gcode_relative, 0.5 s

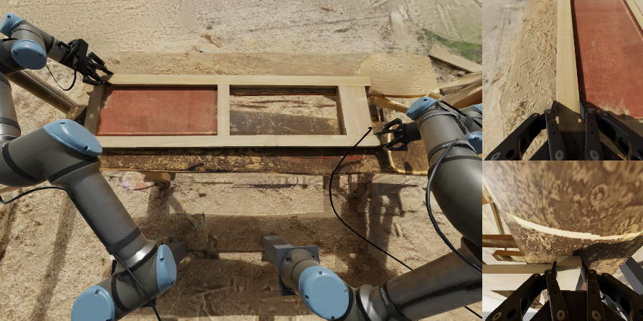R 494 -720 20, 3 50 -86, -100 4 -1, 50. L 841 461 26, -2 -49 -87, -100 5 0, 50. Camera 233 -70 834, 24 -5 -97, -6 -100 3

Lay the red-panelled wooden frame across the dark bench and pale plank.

T1 G91 G1 X0.5 Y-0.2 Z0.2 A0.0 B0.1 C0.0 S87.6
T2 G91 G1 X0.0 Y-0.2 Z-0.6 A0.0 B0.0 C0.0 S87.6
